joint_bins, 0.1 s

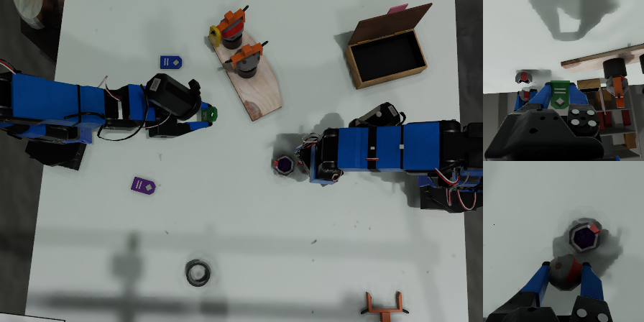R joints 2 19 12 60 -50, -1 -102 53, -1 -1 -100, 77 63 -2, 35. L joints -20 -23 68 -9 87, 60 87 72, 18 -79 -59, 98 17 7, 22. Camera -118 1 722, 16 2 -99, 12 -99 0

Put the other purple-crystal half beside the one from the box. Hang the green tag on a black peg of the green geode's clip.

128 128 128 128 128 1 118 136 127 112 131 0
